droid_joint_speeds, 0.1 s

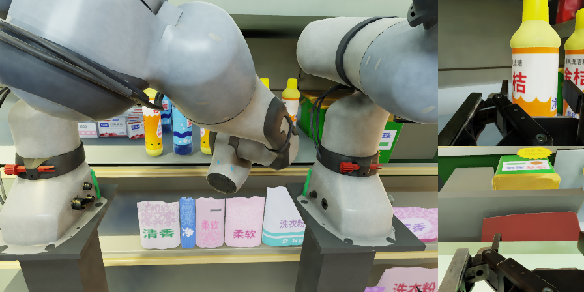R joints -16 -93 -34 -155 -23 95 -27, 141 -517 411, 50 -2 -86, 1 100 -1, 88. L joints 28 -73 -121 -136 90 133 -10, 290 -180 139, 88 -42 22, -43 -90 1, 67. Camera -533 0 369, 92 -6 -38, -5 -100 2

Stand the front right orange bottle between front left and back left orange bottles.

[0.00, 0.00, 0.00, 0.00, 0.00, 0.00, 0.00, 0.00, 0.03, -0.03, 0.00, 0.01, 0.02, 0.03, -0.02, 0.24]
